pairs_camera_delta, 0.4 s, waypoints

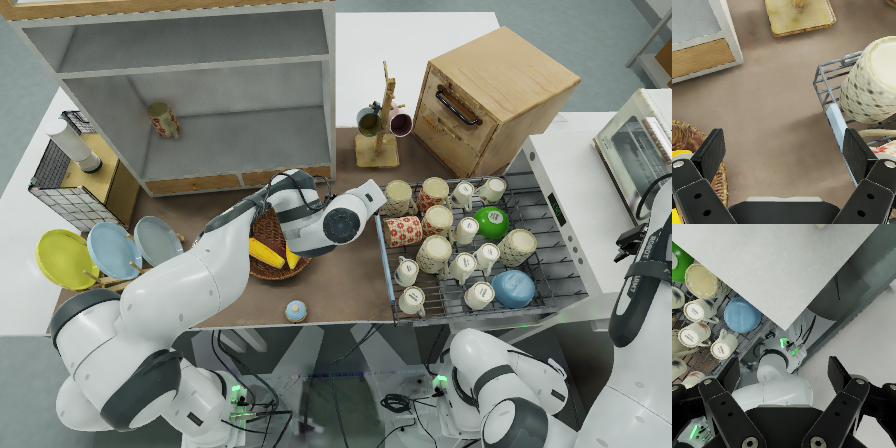R 591 98 700, 0 49 87, 72 61 -34, 88. L 51 -66 1008, 11 -20 97, 98 19 -8, 88. Camera 1090, 0 -49 -87

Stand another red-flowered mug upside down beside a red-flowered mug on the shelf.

R: position x=+0 y=+0 z=+0 | L: position x=+179 y=+47 z=-28 rotation rx=-0.8 ry=+7.9 rz=+12.2
